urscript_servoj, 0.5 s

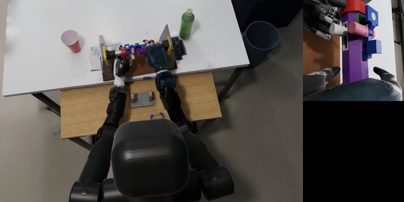R joints -44 4 4 14 -81 11 15, 613 -33 198, 60 51 -62, 70 3 71, 56, tips -20 89 158, -25 163 173, -25 101 110, -42 106 103, -57 111 98. L joints -47 -2 -6 62 -55 -26 -24, 608 71 194, 30 -34 89, 95 14 -27, 66, tips 7 83 167, 2 157 184, 26 102 112, 42 102 104, 58 110 101. Camera 7 -12 1219, 32 -2 -95, -11 -99 -1
servoj([-0.7720, 0.0690, 0.0721, 0.2494, -1.4109, 0.1878, 0.2596]) # right
rq_move(63) # right
set_thumb([-0.020, 0.089, 0.158]) # right
set_index([-0.025, 0.163, 0.173]) # right
set_middle([-0.025, 0.101, 0.110]) # right
set_ring([-0.042, 0.106, 0.103]) # right
set_little([-0.057, 0.111, 0.098]) # right
servoj([-0.8209, -0.0307, -0.1095, 1.0737, -0.9629, -0.4479, -0.4111]) # left
rq_move(32) # left
set_thumb([0.007, 0.083, 0.167]) # left
set_index([0.002, 0.157, 0.184]) # left
set_middle([0.026, 0.102, 0.112]) # left
set_ring([0.042, 0.102, 0.104]) # left
set_little([0.058, 0.110, 0.101]) # left

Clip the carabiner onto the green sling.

servoj([-0.7100, 0.0584, 0.0850, -0.0119, -1.4513, 0.2256, 0.5209]) # right
rq_move(42) # right
servoj([-0.7974, -0.0523, 0.0978, 1.1454, -0.7593, -0.4525, -0.5425]) # left
rq_move(11) # left
set_index([0.003, 0.157, 0.184]) # left
